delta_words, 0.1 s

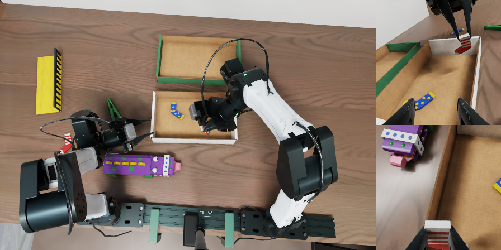R 64 813 260, -54 81 -24, -23 14 96, 18. L -113 804 254, 92 14 35, 32 21 -92, 36. Camera 925, 1 95 31, 100 -1 0

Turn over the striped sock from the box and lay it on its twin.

R left 11 up 34 near 13 tipnear 4 cw 4 tipleft 16 close 18 L right 25 up 1 near 20 tipaway 7 cw 6 tipleft 1 open 1
